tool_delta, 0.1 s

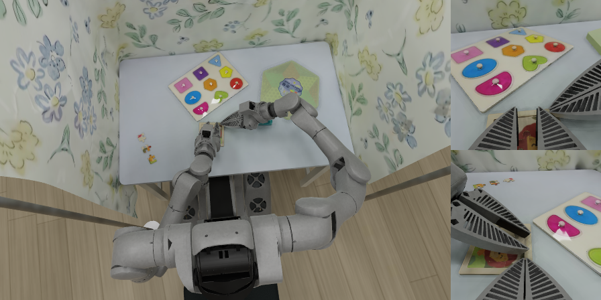R -18 1252 506, -79 61 2, 2 0 100, 0. L -68 1249 497, 9 61 78, 99 0 -12, 26. Camera 1272, -1 96 29, 100 1 0

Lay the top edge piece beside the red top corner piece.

R497499501500499501500 L501505501508500512499
